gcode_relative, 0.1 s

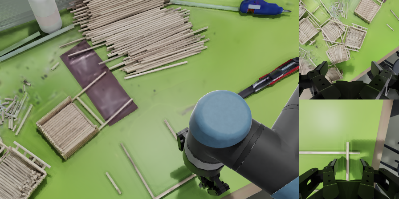R 177 -60 50, -1 -1 -100, -100 -10 1, 44. L 325 322 306, -2 3 -100, -66 -75 -1, 85. Camera 52 106 792, 38 -18 -91, -43 -90 0

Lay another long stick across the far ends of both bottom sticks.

T1 G91 G1 X-0.2 Y0.1 Z-1.4 A0.2 B-0.1 C0.2 S61.6
